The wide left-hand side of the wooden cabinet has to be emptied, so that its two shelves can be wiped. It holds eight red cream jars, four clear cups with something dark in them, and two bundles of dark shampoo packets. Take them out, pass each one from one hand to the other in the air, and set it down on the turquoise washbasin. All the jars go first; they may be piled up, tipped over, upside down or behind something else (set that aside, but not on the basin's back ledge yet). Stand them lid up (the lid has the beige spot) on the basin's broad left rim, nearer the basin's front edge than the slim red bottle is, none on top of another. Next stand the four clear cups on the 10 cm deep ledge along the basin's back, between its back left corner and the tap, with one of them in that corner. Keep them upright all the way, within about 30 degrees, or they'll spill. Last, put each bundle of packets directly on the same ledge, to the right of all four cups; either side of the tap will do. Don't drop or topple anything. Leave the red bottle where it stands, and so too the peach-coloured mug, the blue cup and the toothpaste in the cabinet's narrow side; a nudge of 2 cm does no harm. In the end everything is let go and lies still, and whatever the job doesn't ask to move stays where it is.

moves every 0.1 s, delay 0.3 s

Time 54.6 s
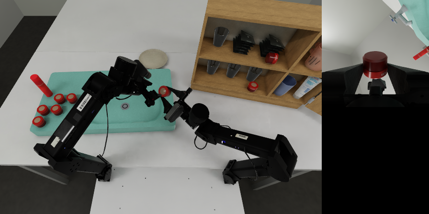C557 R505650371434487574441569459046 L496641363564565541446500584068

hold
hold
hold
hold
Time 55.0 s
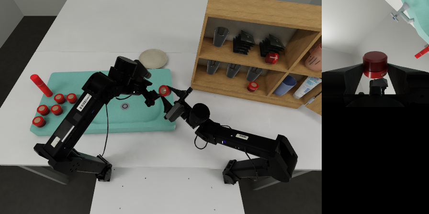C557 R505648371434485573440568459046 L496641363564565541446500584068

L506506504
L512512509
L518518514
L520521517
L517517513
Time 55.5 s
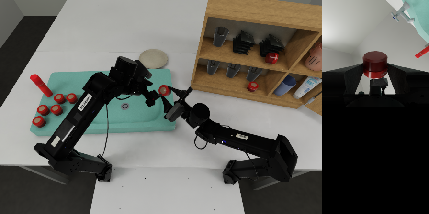C557 R505648371434485573439568459046 L497642364565565541446500584068

L513512510
L506505505501499500467
L502503503500499501467
L501502501500499501479
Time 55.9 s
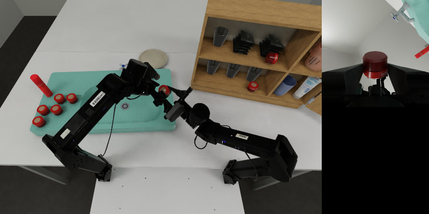C557 R505648371434485573440568459046 L504649369565565540447501585068

L501502501500499501488
R500500499500500500524 L501501501500500501488
R500500499500500500524 L501501500500500501488
R506502493500500499517 L494495497
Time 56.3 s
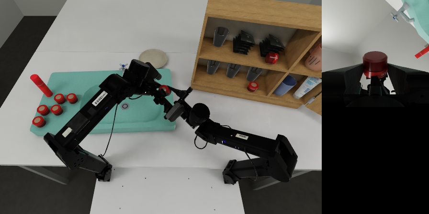C557 R505648371434485573440568459046 L505649370564565541446500584048

R512505488 L488486493
R527511483498503500505 L469485490498493498490
R540517482497505502505 L454488489494487498490
R553521495495510506500 L440502494488478497490
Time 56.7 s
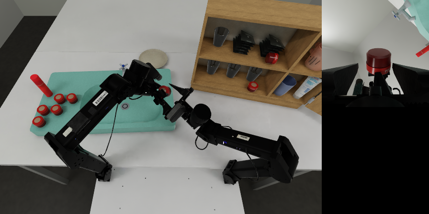C557 R507647369434483573439568460069 L504649369563566541446500584048

R560523507493513509500 L435515499485473497490
R565524514492516512500 L433522501483470496490
R567522516493516514500 L433522501483469496490
R567522517493516514500 L434521501483469495490
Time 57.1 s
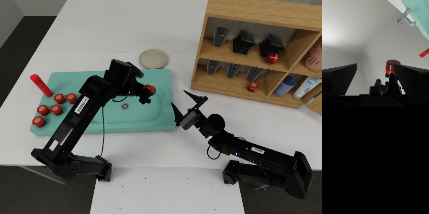C557 R520651364438482576434565462073 L488646367558567547433506574048

R566522515492515515500 L434522501483469495490
R565523514492514515500 L435522500484469495490
R565525515492514514500 L435522500484469496490
R564525515492513514500 L435522500483469495490
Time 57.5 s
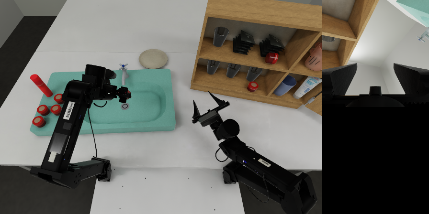C557 R550660371464480591415547477073 L458655368537577553408523531048

R564523515493513515500 L435522501483469495490
R564523514493513515500 L435520500484469496490
R564522514493514515500 L434520500484469497490
R563521514494514515500 L434520499484469496490
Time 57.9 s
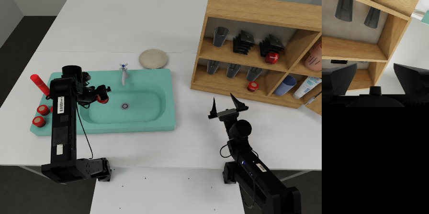C557 R577668377488484598405529493073 L432664369520586547406530485048

R563520515494514515500 L434521499484469496490
R558518518495512513500 L440523499485471496490
R552517521496511511500 L446524499486473497490
R534512520497507507500 L465528499491482498490
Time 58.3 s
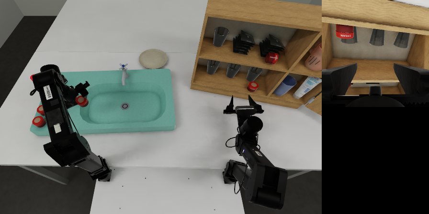C557 R603677383511493599401511511073 L406671371507594534422526443048

R519508517499504504500 L481532498494489499490
R508504509 L494527499497496499490
R503504502 L497521500
R501502499 L498510500
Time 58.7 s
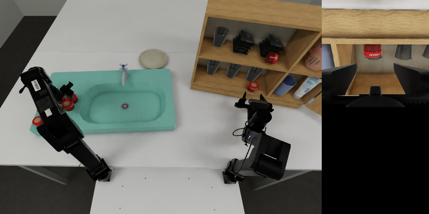C557 R620682389523499597403500523073 L389680371502598522442519420048

R501503499 L499503499
R501504499 L499501498
R501504499 L500501497
R501504499 L500501497
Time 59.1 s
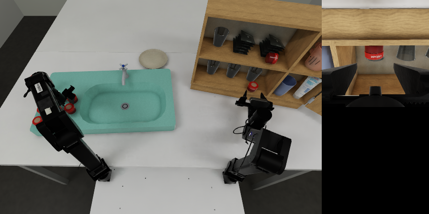C557 R622682392524499597403499524073 L387688372502598520445518418048

R500504499 L500501497
R500503500 L500501497
R500502500 L500501498
hold
hold
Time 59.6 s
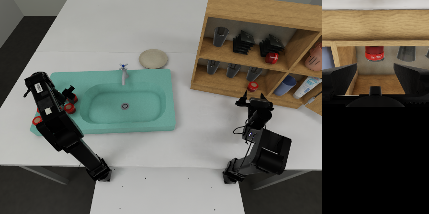C557 R622683392524499597403499524073 L387688372502598520445517418048

hold
hold
R502501509 L500500500500500500515
R504501518 L500500500500500500515
R506498527 L500500500500500500511
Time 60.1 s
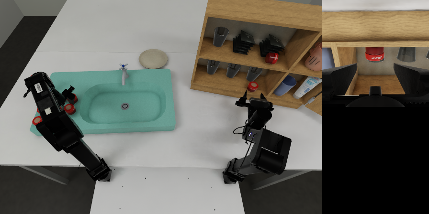C557 R622683392524500597403499524073 L387688371502598519446517418048

R508496530
R506497524 L500492500
R504497517 L500484499
R502497509501500500461 L511472497503504501507
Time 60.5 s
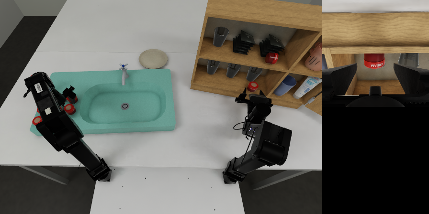C557 R624684399524501597403498524073 L387688371502598519446517418061

R502497504501500500461 L522465495504509501507
R501498502500500500474 L542465495509518502500
R500499501500500500487 L556471495512524502500
R499494496500500500488 L566475496514528503500
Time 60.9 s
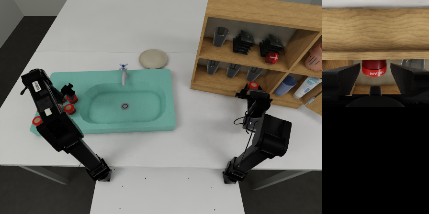C557 R625684405524501597403498524054 L389681371501598521443518420066

R497489491500500499488 L567477497515529504500
R494489474 L567478497515530504500
R491492460 L567478497516530504500
R482492456502497498490 L567477497516530504500
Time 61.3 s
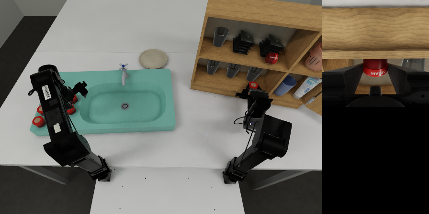C557 R625683404524502597403498525047 L410669368505594535421525444068

R475489458503495497490 L567477497516529504500
R459484467505490493490 L567477497516529504500
R448482476505486489490 L566477497516528504500
R438480483506483487490 L565476497517528504500
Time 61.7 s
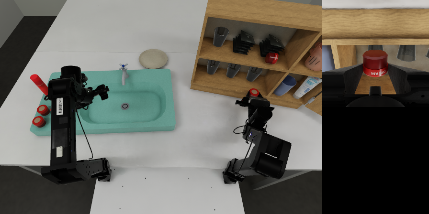C557 R620681389524501597403499524047 L436661366517586548405528485068

R436479485506483486490 L566475497517527504500
R436479486506483486490 L566473498518527503500
R438479486506484485490 L566474498517528503500
R438480486506484485490 L563475497517527503500
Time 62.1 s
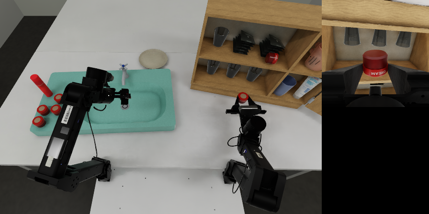C557 R603676381508494599401508508047 L459654364531579553405522522068

R438478486506485486490 L560476497516526503500
R438476486507485486490 L543481498512518502500
R439475486508485486490 L529487499509512501500
R440476486508485486490 L513492499505506500500
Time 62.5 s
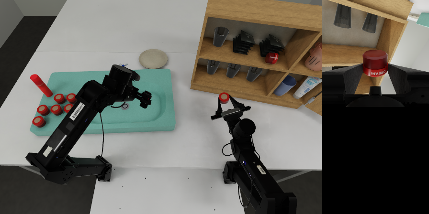C557 R573668376478488597406529482047 L487645362549569553422508562068

R440475485508485487490 L506494500503503499500
R439475485508484487490 L503495500
R439475486508484487490 L502496500
R440476489507485488490 L502497500
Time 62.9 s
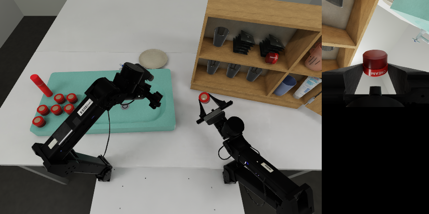C557 R548661370454488588419547465047 L496642362555566551432500573068

R442477491507486489490 L502497500
R447480500506490492490 L502497500
R451483509505492494490 L502498499
R466487513503496498490
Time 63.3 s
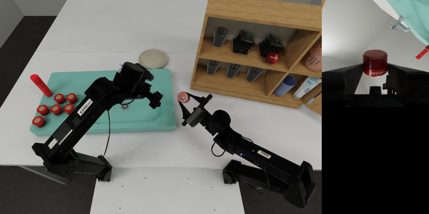C557 R523653366434492575438562452047 L496641362555566551432500573068

R480488512503498501490
R491489506502499502490
R497488501502499503490
R500489499502499503490
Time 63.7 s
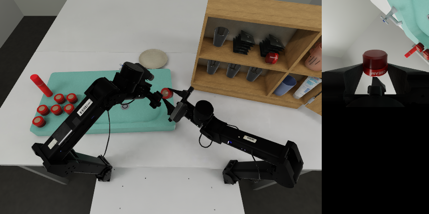C557 R506651370428496569448569449047 L497641362556565551432500574068

R500491499502500502490
R500491499502500502490
R500491499502500503490
R501492500
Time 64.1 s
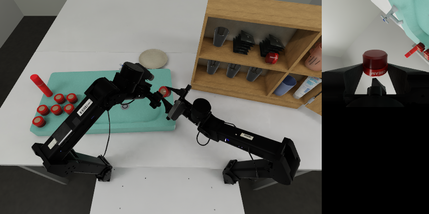C557 R505650371427496568448569449047 L497640362556565551432500574068

R501494500
R500497500
R500498500
hold
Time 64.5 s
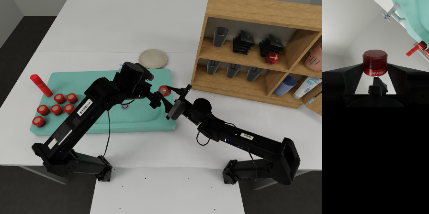C557 R505649371427494568447569450047 L497640362556565551432500574068

hold
hold
hold
L505506506
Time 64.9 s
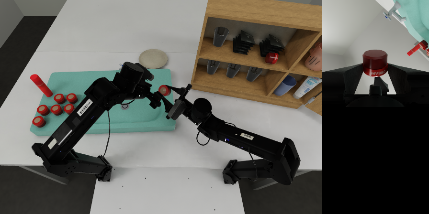C557 R505648371427493568447568450047 L497640362556565551432500574068

L510512512
L515518518
L517521520
L514516516
L511510512
L506503507501500500467
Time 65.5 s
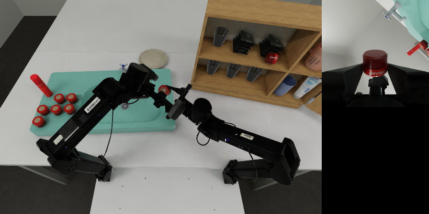C557 R505648371427493568447568450047 L501646366556565551433501574068

L502502504501500500467
L500501501501500501480
L500501501500500501487
R500500500500500500523 L500501501500500501487
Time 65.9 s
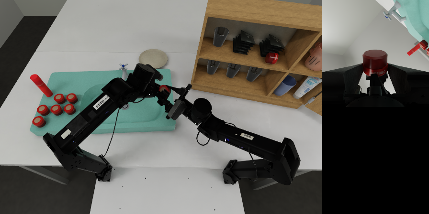C557 R505648371427493568447568450047 L505650370556565551433500574052

R501500500500500500523 L500501501500500501487
R507502494500500499516 L495494496
R512504489 L490487491
R528506485497502500500 L472484486499495499490
